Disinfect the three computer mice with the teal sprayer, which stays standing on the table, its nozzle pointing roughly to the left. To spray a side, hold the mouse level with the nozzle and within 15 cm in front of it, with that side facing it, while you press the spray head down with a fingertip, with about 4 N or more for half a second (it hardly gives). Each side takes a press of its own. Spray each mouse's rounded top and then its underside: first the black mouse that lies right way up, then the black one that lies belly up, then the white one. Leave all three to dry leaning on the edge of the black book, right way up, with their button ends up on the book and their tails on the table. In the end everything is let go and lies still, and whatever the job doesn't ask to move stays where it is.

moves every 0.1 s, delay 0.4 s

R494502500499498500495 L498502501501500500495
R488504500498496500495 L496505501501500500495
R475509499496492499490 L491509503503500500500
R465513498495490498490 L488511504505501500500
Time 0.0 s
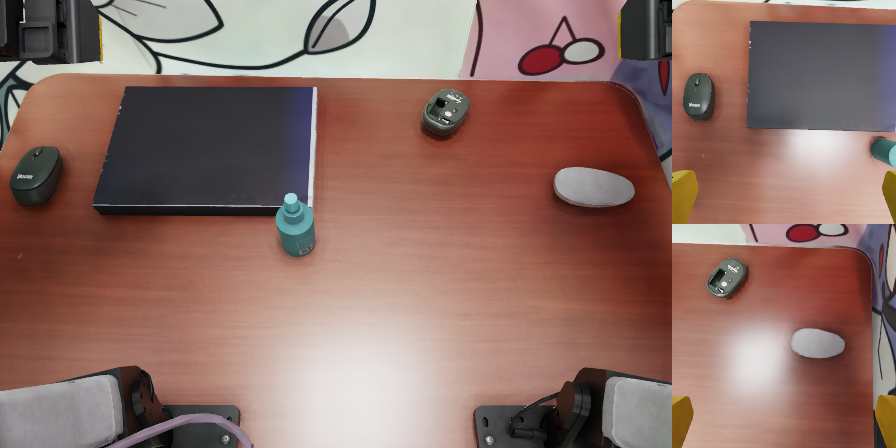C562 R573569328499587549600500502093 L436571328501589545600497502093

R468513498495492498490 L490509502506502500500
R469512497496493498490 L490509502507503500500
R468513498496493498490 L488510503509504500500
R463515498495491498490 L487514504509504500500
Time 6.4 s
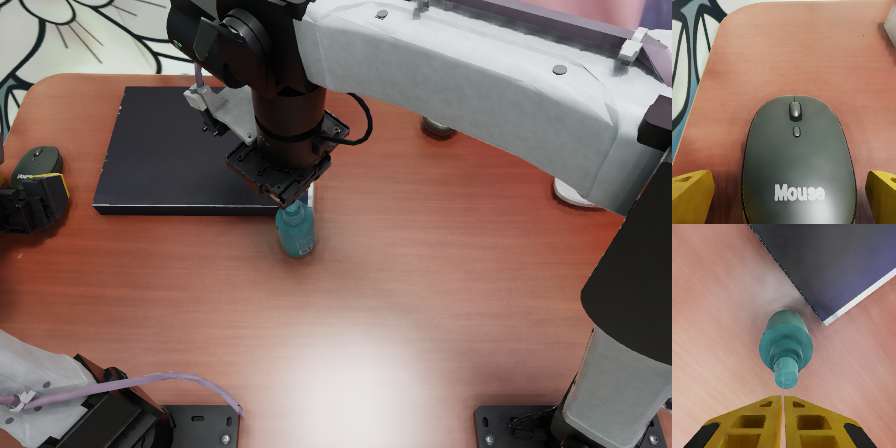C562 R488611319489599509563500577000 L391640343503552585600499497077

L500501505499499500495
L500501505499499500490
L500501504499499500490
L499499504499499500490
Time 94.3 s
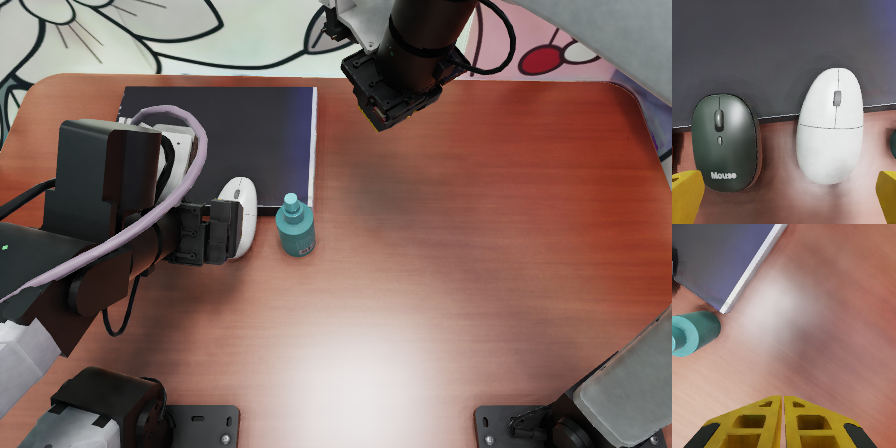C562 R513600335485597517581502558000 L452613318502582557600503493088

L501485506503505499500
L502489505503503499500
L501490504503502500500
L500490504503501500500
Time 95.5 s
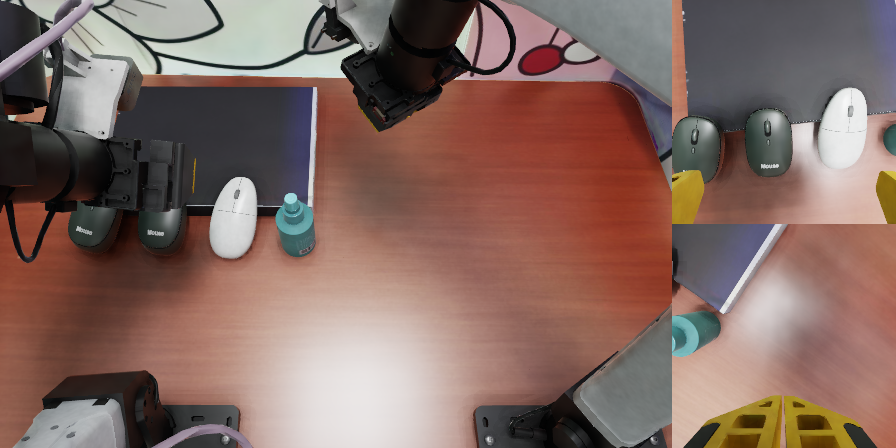C562 R513600335485597517581502558000 L448603321507584553599499488088

hold
hold
hold
hold
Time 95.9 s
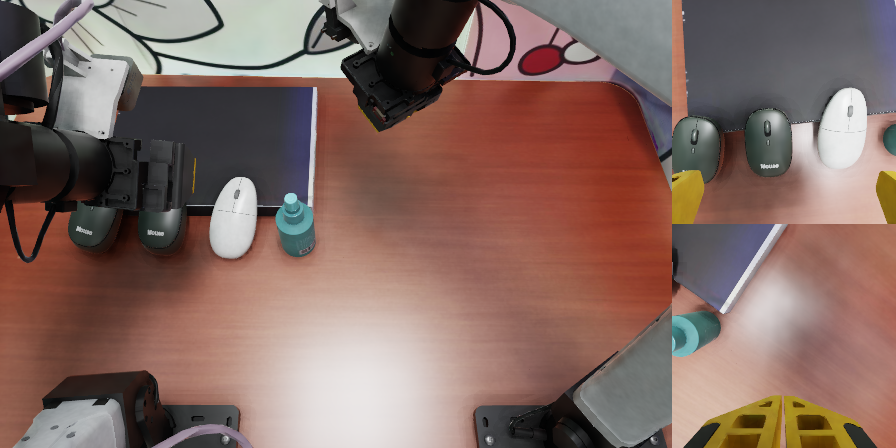C562 R513600335485597517581502558000 L448603321507584553599499488088

hold
hold
hold
hold
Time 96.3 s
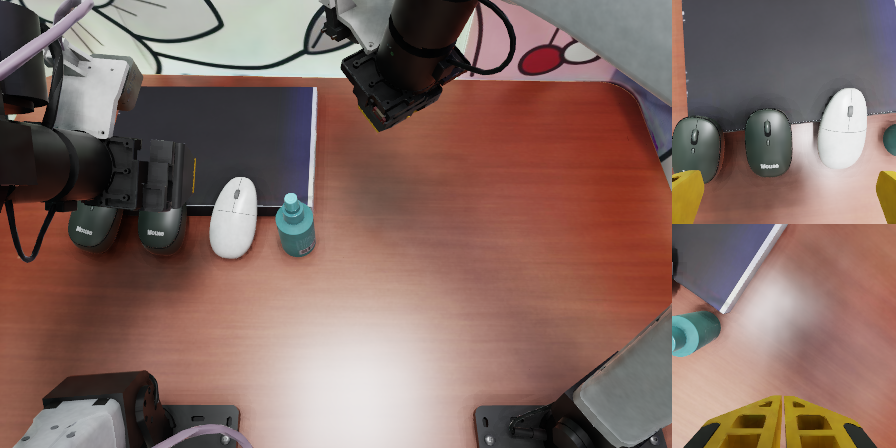C562 R513600335485597517581502558000 L448603321507584553599499488088

done
